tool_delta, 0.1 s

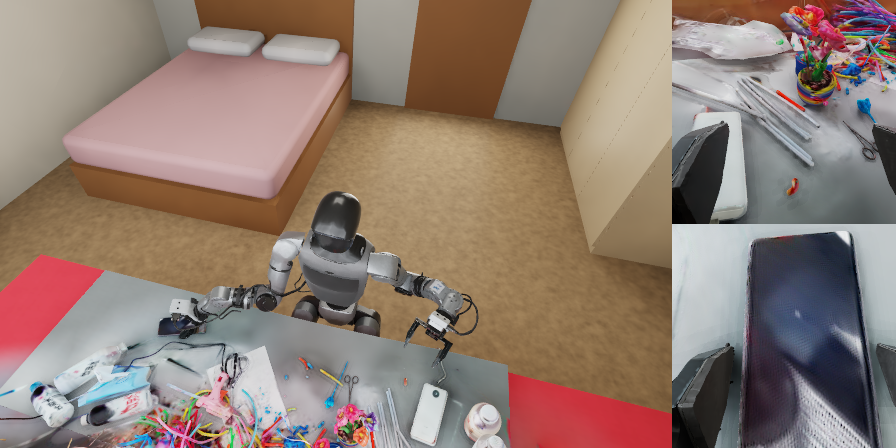R -506 1131 643, -70 71 -5, -7 -1 100, 80. L 224 960 460, -59 27 -76, -79 -5 60, 80. Camera 1141, 0 71 70, 100 0 0

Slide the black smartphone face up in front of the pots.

R500500500500500500460
